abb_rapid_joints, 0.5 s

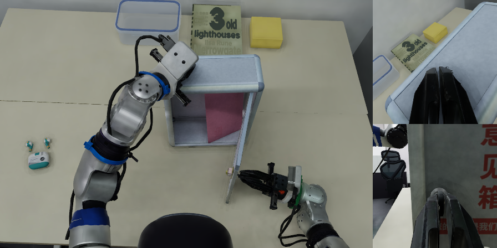R joints -24 -51 40 26 82 -36 82, 264 -123 144, 20 93 29, 98 -20 -2, 5. L joints -90 26 -24 21 -25 64 -25, 454 -5 295, 73 -55 -40, -68 -68 -29, 0. Camera 2 3 870, 48 0 -88, 0 -100 0
T_ROB_R: MoveAbsJ [-24.2,-51.4,39.7,26.0,82.3,-36.0,82.2], vmax, fine, tool0;
T_ROB_R: g_MoveTo 4.7;
T_ROB_L: MoveAbsJ [-90.5,25.8,-23.7,20.8,-24.6,63.8,-24.7], vmax, fine, tool0;
T_ROB_L: g_MoveTo 0.0;

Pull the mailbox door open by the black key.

T_ROB_R: MoveAbsJ [-25.3,-51.2,38.8,29.2,84.3,-33.9,86.6], vmax, fine, tool0;
T_ROB_R: g_MoveTo 0.0;
T_ROB_L: MoveAbsJ [-89.2,25.7,-24.5,22.7,-25.3,66.2,-26.0], vmax, fine, tool0;
